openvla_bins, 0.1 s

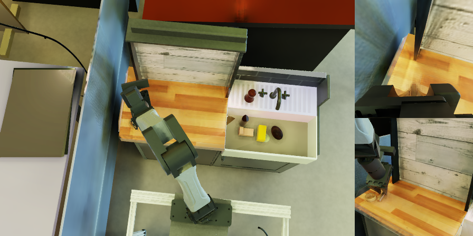R -131 -24 1370, -14 -31 94, 97 -22 7, 24. Camera 1418, 0 -27 -96

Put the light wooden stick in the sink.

129 128 119 127 129 127 0
